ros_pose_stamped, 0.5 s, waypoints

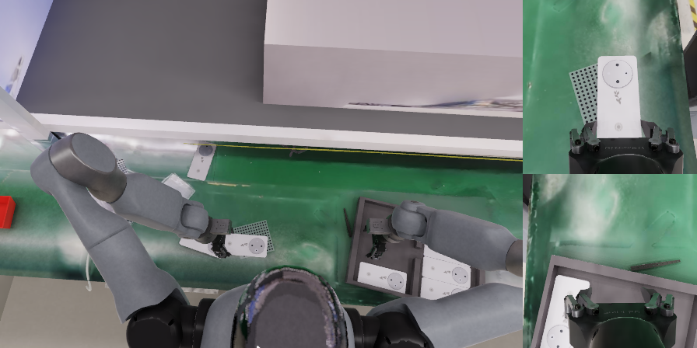R 283 -303 70, -1 14 -99, 100 4 0, 81. L 254 144 62, 0 -32 -95, -100 2 -1, 71. Camera 15 35 1279, 38 2 -92, 6 -100 1
right_pose: {position: {x: 0.2830, y: -0.3032, z: 0.0699}, orientation: {x: -0.693, y: -0.718, z: -0.049, w: 0.052}}
right_gripper: {position: 0.0806}
left_pose: {position: {x: 0.2543, y: 0.1444, z: 0.0619}, orientation: {x: 0.692, y: -0.704, z: 0.115, w: 0.113}}
left_gripper: {position: 0.0711}

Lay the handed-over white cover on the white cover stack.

right_pose: {position: {x: 0.2424, y: -0.4231, z: 0.0570}, orientation: {x: -0.749, y: -0.662, z: 0.007, w: -0.028}}
right_gripper: {position: 0.0810}
left_pose: {position: {x: 0.2299, y: 0.2623, z: 0.0508}, orientation: {x: 0.622, y: -0.767, z: 0.101, w: 0.120}}
left_gripper: {position: 0.0556}
